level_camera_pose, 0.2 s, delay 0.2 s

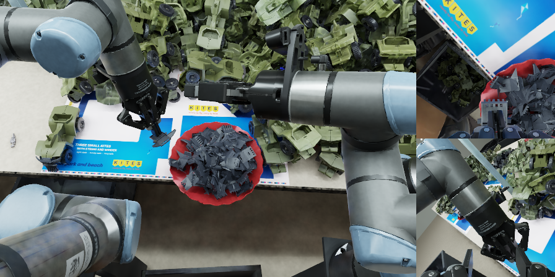R -19 378 335, -86 35 38, 51 67 55, 52. L -125 547 365, 21 94 -26, 68 5 73, 6. Camera 731, 0 85 53, 100 1 0
R495594334414535538551567555052 L469637341521594474568505573006

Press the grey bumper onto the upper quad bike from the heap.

R495594334414535538551567554052 L465621335528585455566518573000
